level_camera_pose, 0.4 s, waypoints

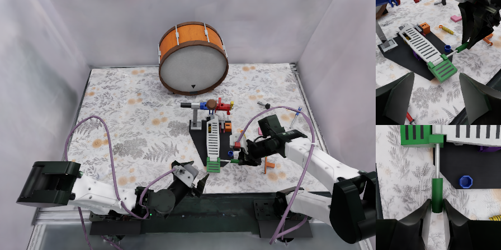R 189 793 304, -69 73 3, 6 2 100, 15. L 23 704 238, 64 8 76, 76 0 -64, 66. Camera 853, -2 86 51, 100 2 0
R547698326431573503506502600015 L506676310564508576576500436066

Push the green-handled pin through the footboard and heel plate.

R544697326431572505506499600000 L506676310564508576577500436066
